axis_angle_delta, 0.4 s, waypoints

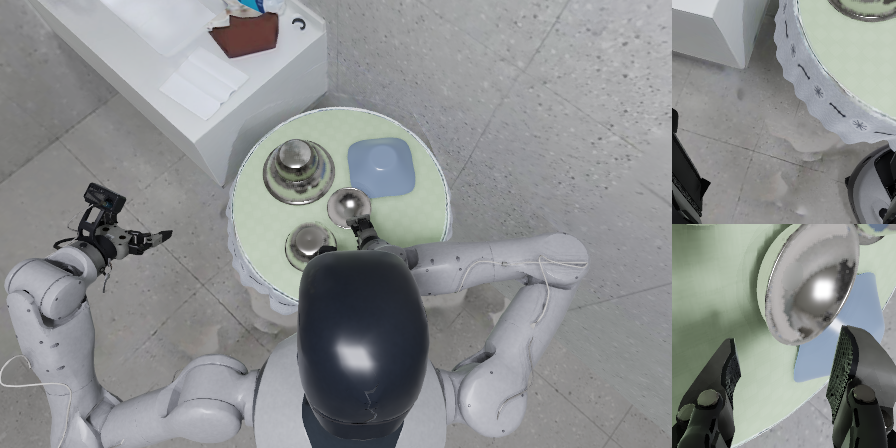R 387 -32 91, 63 24 -74, 72 19 67, 58. L 355 434 264, 72 -33 -61, -42 -91 -1, 121. Camera 43 14 1142, 32 1 -95, 0 -100 -1

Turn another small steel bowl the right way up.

right position: 0.1 0.0 1.6; rotation: 0.88 -0.47 0.07 1.1; gripper: 6.0
